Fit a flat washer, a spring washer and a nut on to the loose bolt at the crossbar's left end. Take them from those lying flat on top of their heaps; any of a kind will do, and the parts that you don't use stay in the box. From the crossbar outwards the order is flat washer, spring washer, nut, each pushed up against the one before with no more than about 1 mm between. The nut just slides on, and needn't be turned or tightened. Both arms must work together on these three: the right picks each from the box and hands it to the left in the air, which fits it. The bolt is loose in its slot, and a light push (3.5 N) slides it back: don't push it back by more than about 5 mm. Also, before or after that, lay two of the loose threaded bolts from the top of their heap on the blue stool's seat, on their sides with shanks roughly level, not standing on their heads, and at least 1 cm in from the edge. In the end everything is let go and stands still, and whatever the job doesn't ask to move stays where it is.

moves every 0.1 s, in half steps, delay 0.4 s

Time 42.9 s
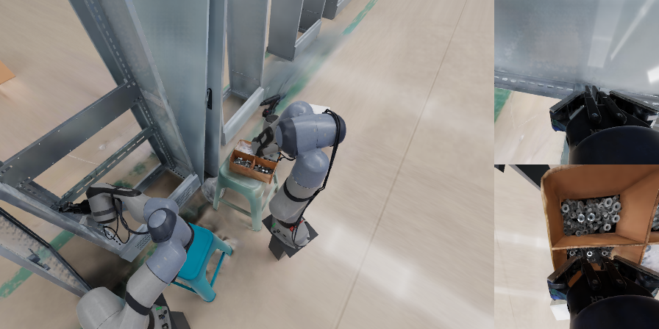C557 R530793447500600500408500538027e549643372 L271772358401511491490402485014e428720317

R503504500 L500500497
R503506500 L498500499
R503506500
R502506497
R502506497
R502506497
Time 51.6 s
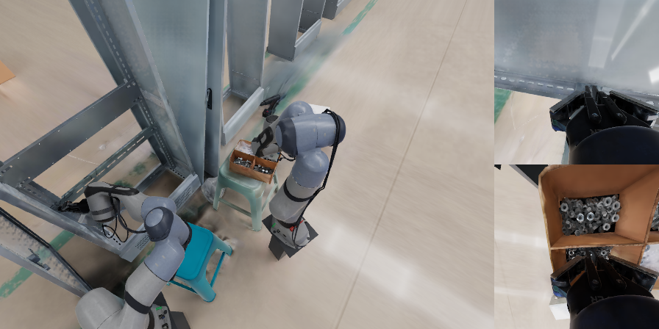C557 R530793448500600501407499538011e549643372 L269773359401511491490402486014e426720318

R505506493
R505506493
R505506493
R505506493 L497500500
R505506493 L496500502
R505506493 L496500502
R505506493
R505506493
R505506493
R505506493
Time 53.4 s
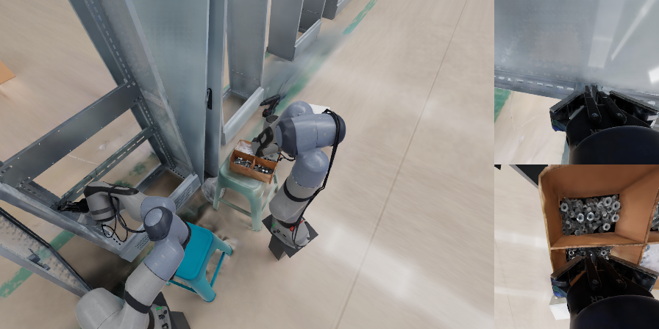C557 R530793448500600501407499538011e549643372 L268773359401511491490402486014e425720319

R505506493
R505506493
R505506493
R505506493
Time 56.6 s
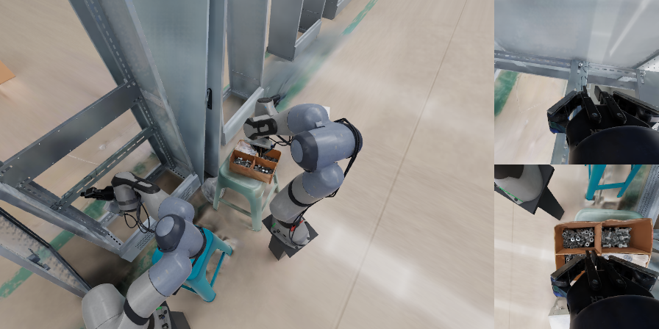C557 R516770437499598478407507537011e558641360 L299764375400509497492401485026e444709306

R442464489475508490490 L584492481506514487512
R432458482470508491490 L593494482508518486512
R448462491477508491490 L575498479508514486500
R444462493478506490490 L578498479508516486500
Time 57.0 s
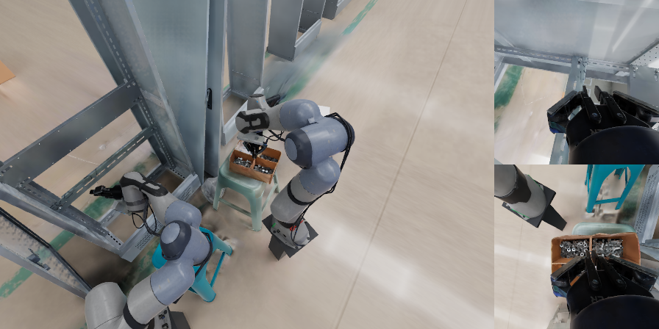C557 R508767433500594466408513537011e553641364 L311761376401510503490402485026e450706299

R440460488474508489490 L583500480509516484500
R431456481471508489490 L591500481509520484500
R446462489478506490490 L573502480508516486500
R445462491476506488490 L576502478508516486500
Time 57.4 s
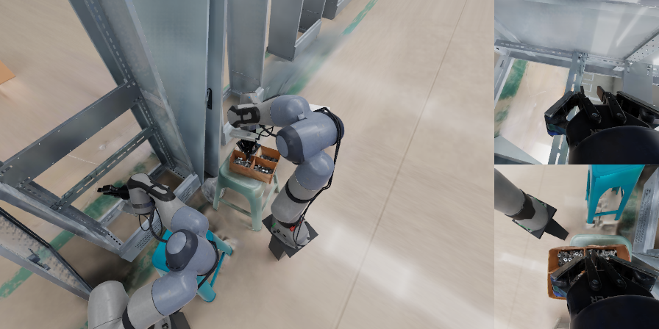C557 R499763429500589454409519536011e547642369 L323758377401512510487402484038e457703291

R441460486474506489490 L581502478508518486500
R432454479469508488490 L590502483506520485500
R446462489478506490490 L571506479505516486500
R444464490476504488490 L575506479505518486500e517464427
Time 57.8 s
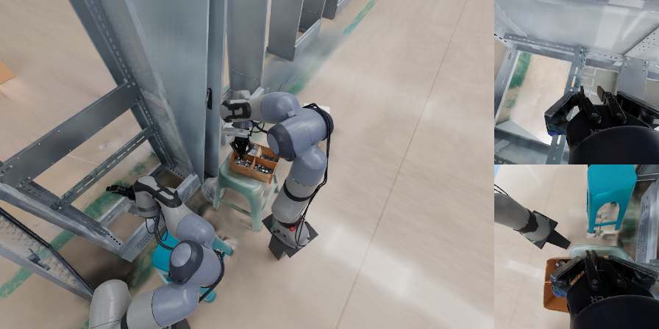C557 R491760424500582442409524534011e540644373 L334756378403514519483403481038e462701281

R440460485474506489490 L578506479506518485500
R432454479469506488490 L589504481506520485500
R446462489478504490490 L568508479505516486500
R446462489476504488490 L572508477505516486500
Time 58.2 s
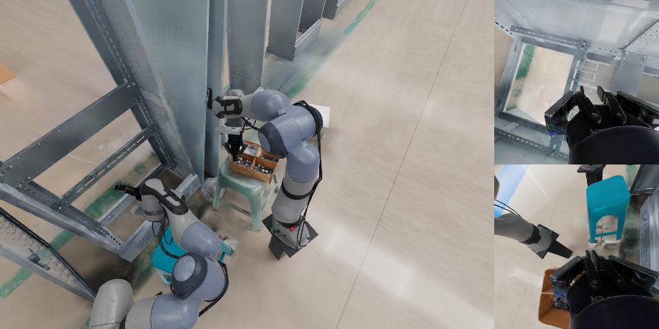C557 R482757420500573432410530532011e533646378 L346754379405515527479404480038e466699272

R440458485475504487490 L576510478504518483500
R432452479469504488490 L584508481504520483500
R448460488476502488490 L566512478503516485500
R446462489476502488490 L569512478503516485500
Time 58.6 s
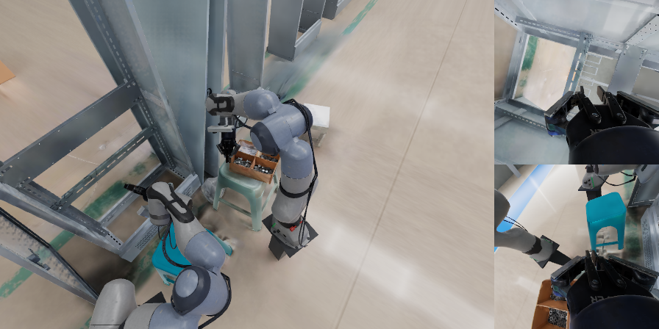C557 R473754416499563423411534529011e527649382 L358752380408516536475405479038e468698263

R443458484475504487490 L574512478503518485500
R433452480470504487490 L584510481504520483500
R450458487476502488490 L564512479501516484500
R449460489475502487490 L566512478501516484500
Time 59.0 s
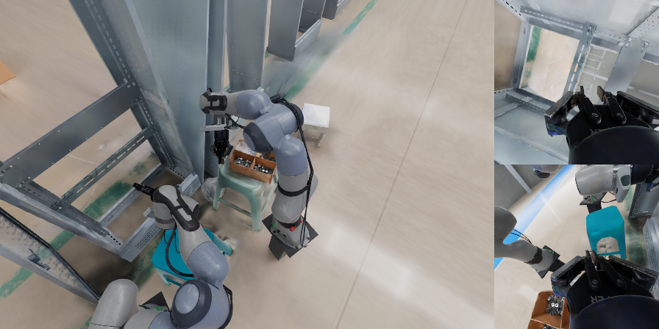C557 R465750412499552415411539525011e521653386 L369750380412517545471407479038e470697254

R444456485472502488490 L571514479501516484500e490472442
R437450483469502488490 L581514481501520484500e490474437
R452458491476500488490 L563516480500514486500
R456464479478500490490 L565512480502516487500
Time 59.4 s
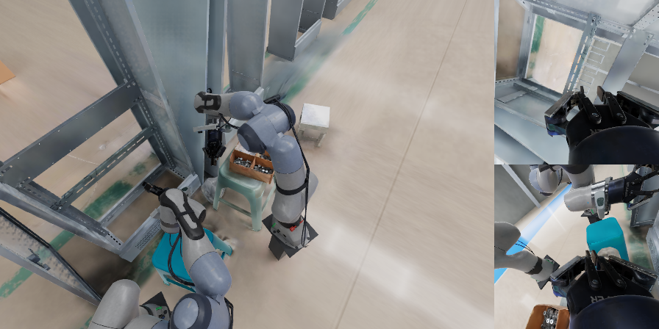C557 R456747407498541409412543521011e516657390 L381748381417517553467408479038e470696246

R457464467476500488490 L568512479503516485500
R453460452474500489490 L579510482503520485500
R468464465481500489490 L560512481502514487500
R482470473488498489490 L561510482502516487500
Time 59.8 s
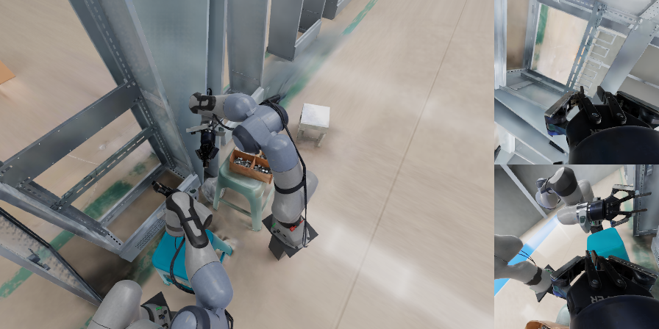C557 R447744403497529404413547517011e511661393 L393746382422518560463409480038e470695238

R495474479494498491490 L567508484502516487500
R499474477495498489490 L578506486503520485500
R501474481497500491490 L559508485502514487500
R504474483497500491490 L565506487504516488500
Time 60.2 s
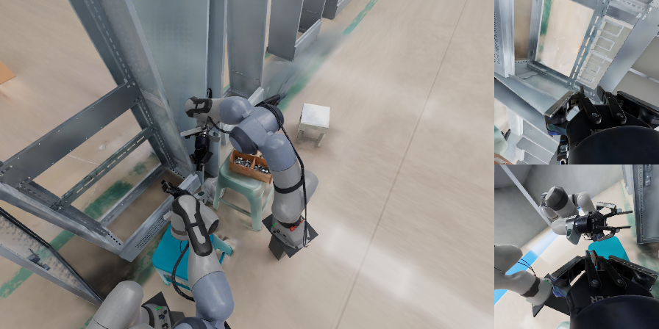C557 R441743396496520402414549513011e508663394 L405745382428519567459411481038e469695232

R507474490499500492490 L570506490504518488500
R507474493499500492490 L584504495504520488500
R506474495499500492490 L565502494504516491500
R506474495499500492490 L561500504504512491500
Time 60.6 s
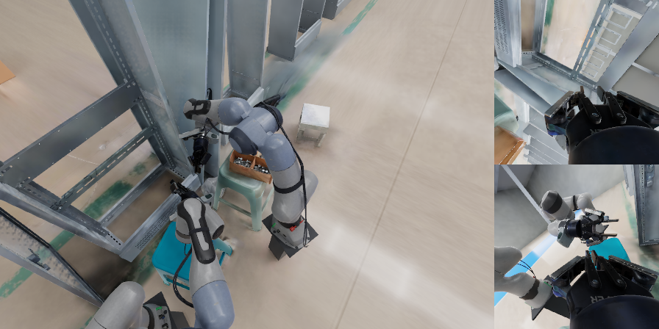C557 R440743394497518402414549512011e508663393 L416743382435519573455412483038e468695227

R506474495499500492490 L552500512503510492500
R506474495499500492490 L549500517503510492500
R506474495499500492490 L543502518503508492500e505508506
R506474495499500492490 L535504517502508494500
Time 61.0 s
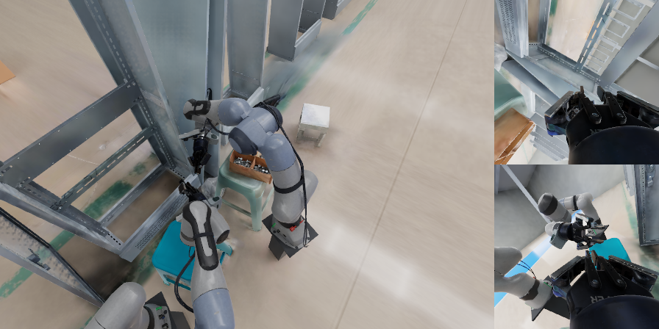C557 R440743393497518402414549512011e508663393 L427742382442520579451414485038e467695224

R507476497 L527508517501506496500
R506482499 L516510511
R506486502 L510512514
R507490500 L507512515
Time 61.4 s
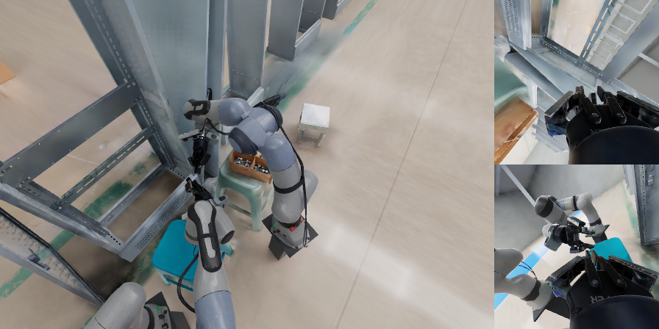C557 R440742393498518402415552511011e508663393 L434741384445520581448416485038e467695223

R507492500 L507512517
R507492500 L509512519
R507492500 L509512519
R507492500 L505512513
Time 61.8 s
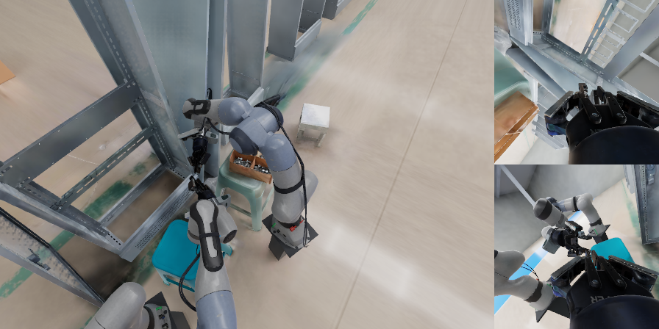C557 R440740393498518402416552511011e508663393 L437740386447520582447417485038e467695224

R507492500 L501512508
R506492502 L499512504
R504496501 L497512500
L497512500
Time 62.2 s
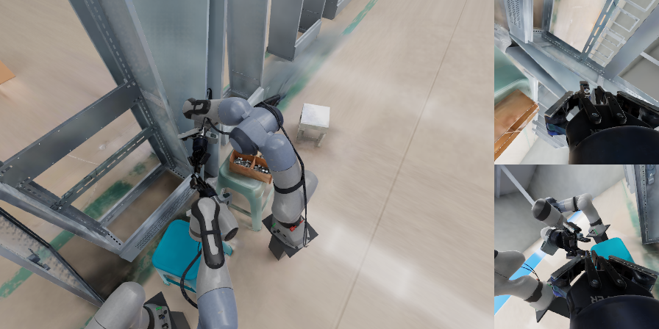C557 R440740393498518402416553511011e508663393 L439740388447520583446417486038e468695226

L497510500
L497508500
L497508500
L497508500
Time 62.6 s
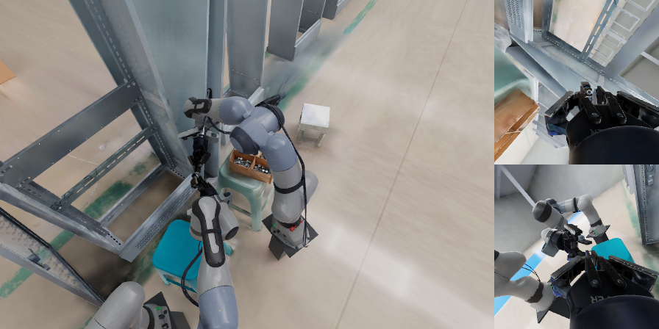C557 R440739393497517402416553512011e509662393 L439740389447520582447417486038e468695227

L497506500
L497506500
L500502500
hold
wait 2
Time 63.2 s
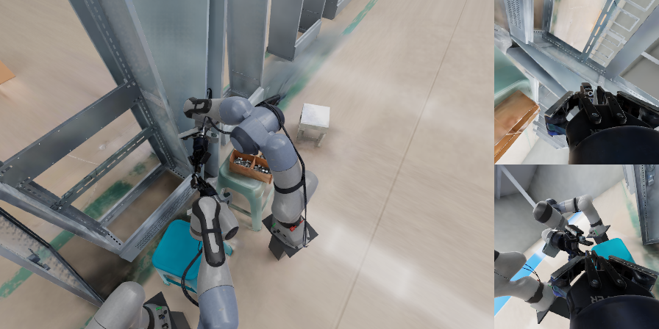C557 R440739393497517402416553511011e509662393 L438741389447520582447416486038e468695227

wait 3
R501504498
R501504498
R502506494
R502506490
R504508488
R502506487
R502506487
R502504487
R501502488
R502500490
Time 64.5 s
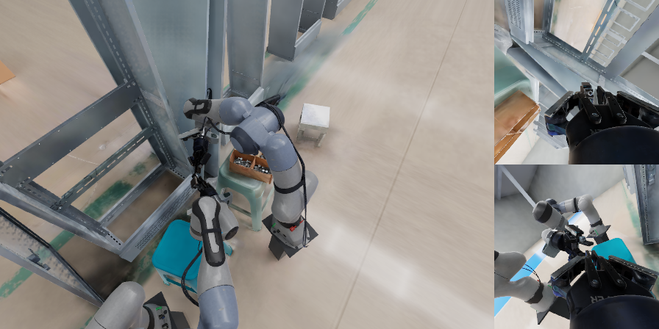C557 R440740392498517401416553511011e509662393 L439741389447520582447416487038e468695227

R501500491
R501500491
R501500491
R500500493
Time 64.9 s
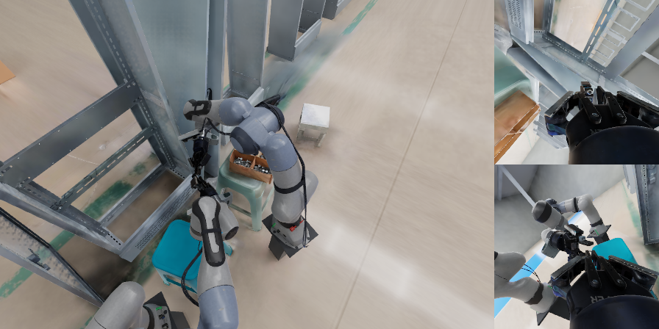C557 R440740391498516401416554511011e509662392 L439741389447520582447416487038e468695227

R502500494
R502500494
R502500494
R502500494
R502500494
R502500494
R501500496
R501502496
hold
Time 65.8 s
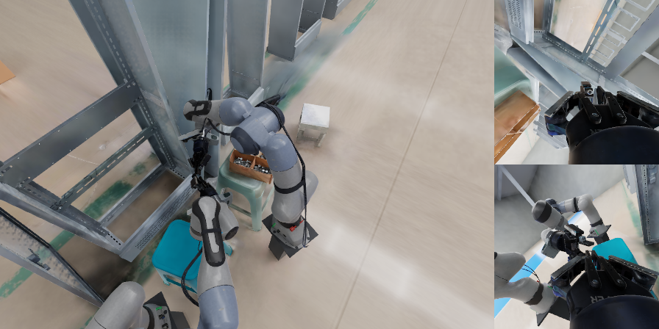C557 R441740390498517401416554511011e510661392 L439741389447520582447416487038e468695227

hold
hold
hold
hold
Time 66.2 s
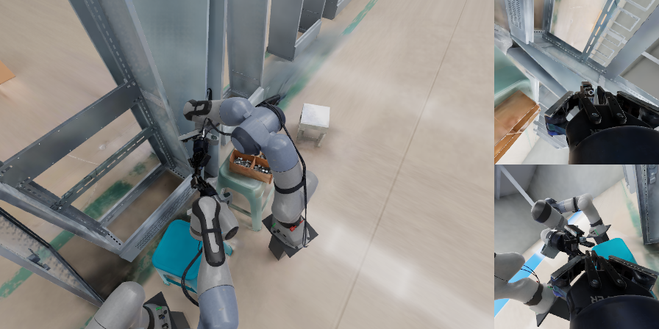C557 R441740389497517402416553512011e510661391 L439741389447520582447416487038e468695227

hold
hold
hold
hold
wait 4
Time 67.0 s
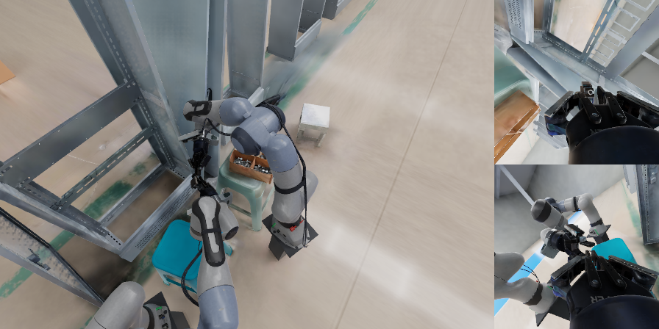C557 R441740389498518402416553512011e510661391 L439741389447520582447416487038e468695227

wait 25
L500500500500500500462
L500500500500500500462
L500500500500500500462
L497500500500500500479
L497500500502500501489
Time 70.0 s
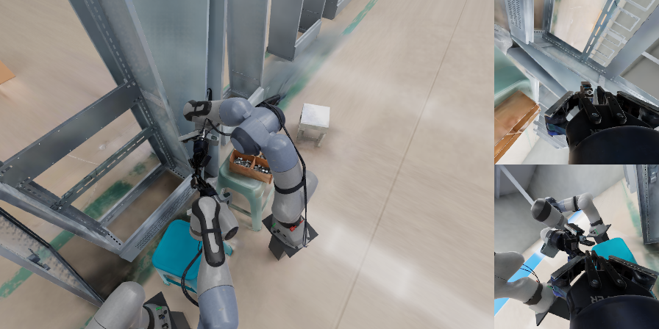C557 R441741389498518402416553512011e510661391 L439741389447520582447416487038e468695227

L497500500502500501489
L497500500502500501489
hold
hold
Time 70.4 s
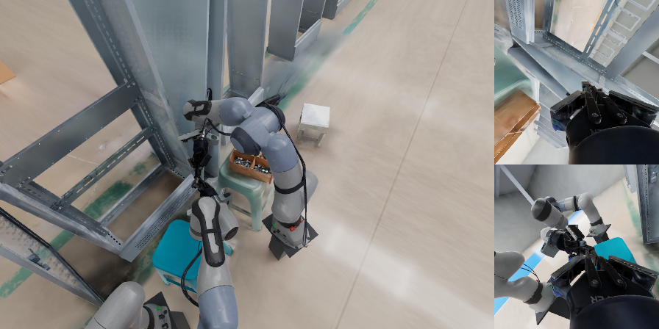C557 R441741390498518402416553511011e510661391 L439741389448521583447416487011e468695227

hold
hold
hold
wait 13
R498498499500500500534
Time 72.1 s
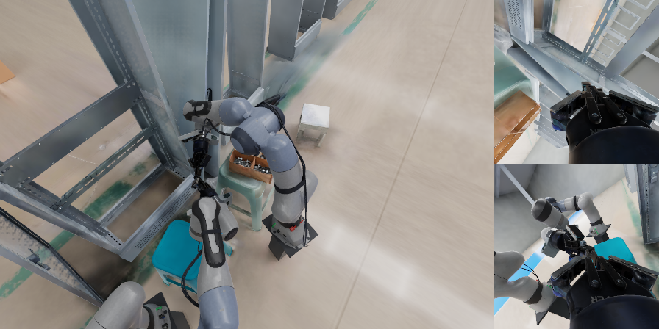C557 R441741390498518402416553511011e510661391 L439741389448520583447416487011e468696227

R500498500500500500534
R500498500500500500534
R500500500500502500523
R499500502502502501511 L509502501
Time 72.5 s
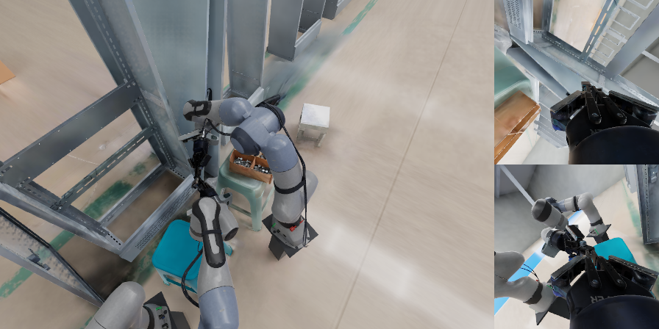C557 R441741390498518402416553511011e510661391 L439741389448520583448416487011e468696227

L510502502
L510502502
L510502502
L510502502
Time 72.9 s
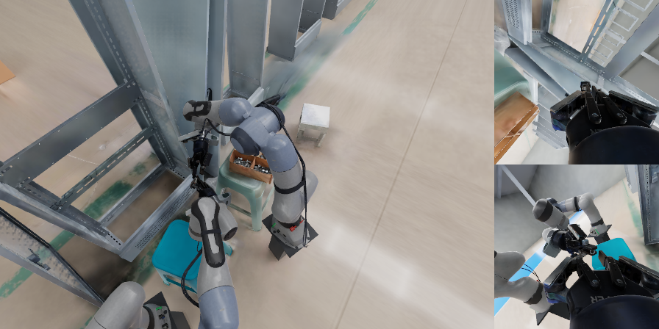C557 R441740389498517402416553511044e509661391 L437741389447519582448416486011e469697227

L510502502
L510502502
L509502501
L507502500
L504502501
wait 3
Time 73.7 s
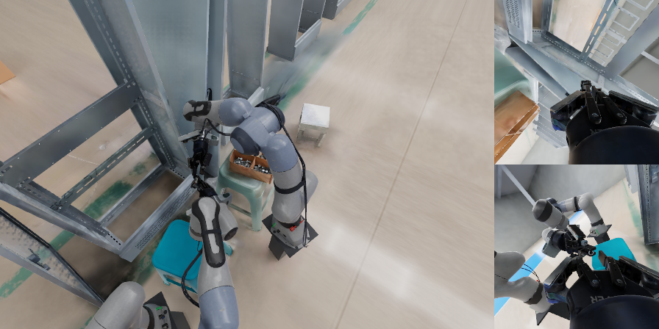C557 R441741389498517402416553511044e509661391 L438741389447519583447416486011e469697227

hold
R502494514 L499506484
R502492528 L497508469
R521498544509498501500 L469514461496494499490
R537502552518494503500 L434520454493486503490
R552506555525490503500 L410524454493482503490
R564512547530488502500 L395524461491478503490
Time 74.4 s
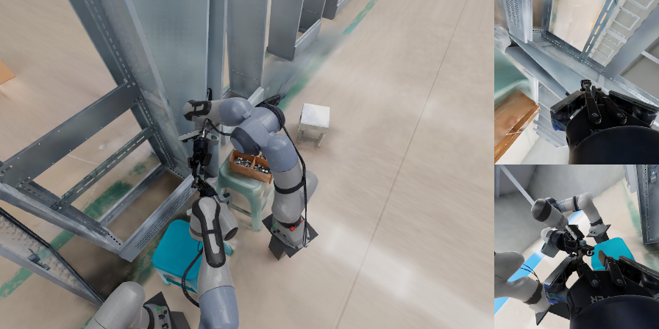C557 R441741390497518402416552512044e510661392 L439741389448519583447416486011e468697226

R569516538535486502500 L392524469491476503490
R573520529536486501500 L391524478489476505490
R560516515527488499500 L418522484489482502490
R564518510527488499500 L419526487489482502490
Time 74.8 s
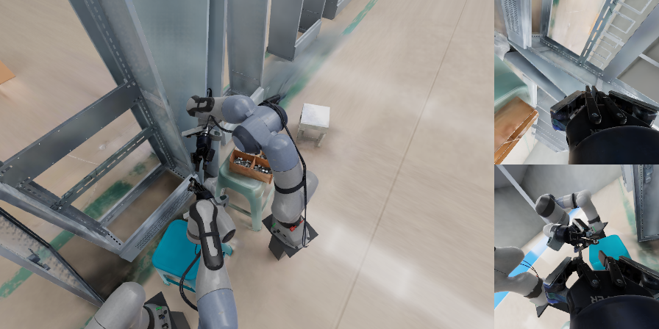C557 R445741398496526403415549516044e512659391 L430743385443519580450415484011e468697225

R570522512529488501500 L414528487486480502490
R576526517533486501500 L401530485485478504490
R564518510526488501500 L423526485486482502490
R564516510529488501500 L420528486483482503490
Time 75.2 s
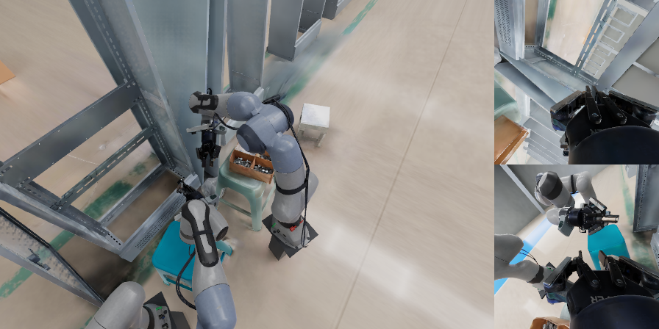C557 R452742402499539408413545520044e517655388 L417744383435519574453414480011e469697228

R568518511532488500500 L415528485483482503490
R575520515534486500500 L405528482482480505490e497480547
R562514509527488499500 L424526483485484504490
R564512510527488499479 L419526483485482504490
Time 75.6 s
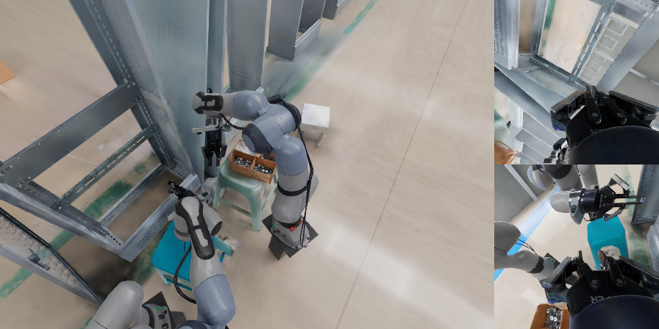C557 R460745405500551414412541524044e522651384 L405746383428519567456413478011e470697233

R569516514529488501479 L417526483485482504490
R575520518533486501480 L408526482485478504490
R561514511527488499495 L425522485486482502490
R562512512529488501500 L424524486486482502490
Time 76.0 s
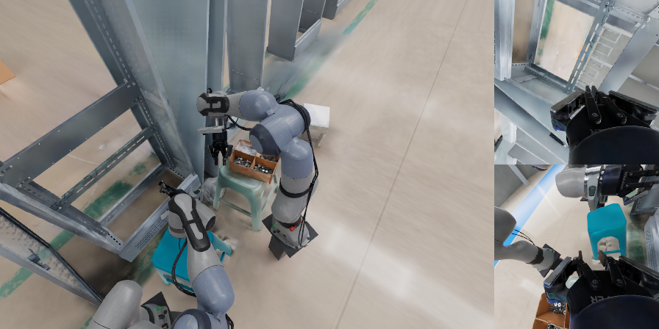C557 R467747408502562422411536527044e529647379 L394749383423520560460411478011e470697240

R566512514532486500500 L422524487486482502490
R574516520533486501500 L413524488485480504490
R559510514526488501500 L432520492486484502490
R561510514526488501500 L430518495488482504490
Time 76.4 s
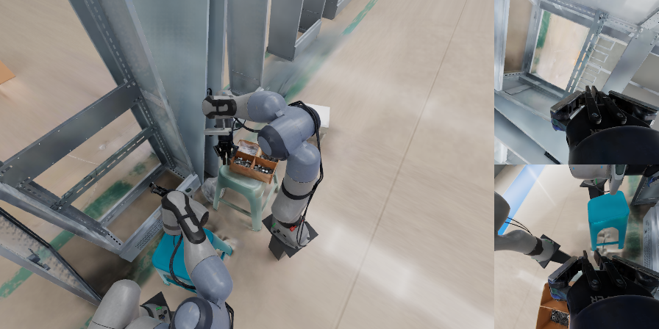C557 R475750411503572430410532529023e535644374 L381751381417520553464410477011e470697247

R565510519530486502500 L426518497487482505490
R573514524533486501500 L417520496487480505490
R561508518526488501500 L433516497487484505490
R563506517528488502500 L430516500487484505490
